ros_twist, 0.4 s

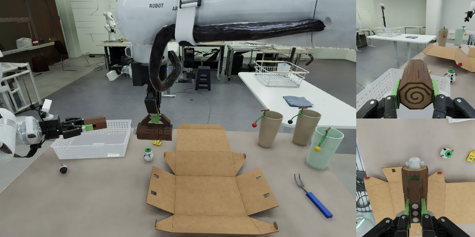R 422 68 264, 0 0 -100, 100 -3 0, 16. L 586 366 137, 43 -90 -3, -90 -43 3, 51. Camera -99 -21 540, 88 4 -47, 5 -100 1

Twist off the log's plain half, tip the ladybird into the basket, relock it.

right_twist: {linear: {x: 0.000, y: 0.000, z: 0.000}, angular: {x: 0.00, y: 0.00, z: 0.00}}
right_gripper: {position: 0.000}
left_twist: {linear: {x: 0.000, y: -0.001, z: -0.027}, angular: {x: 0.16, y: 0.08, z: 0.00}}
left_gripper: {position: 0.011}
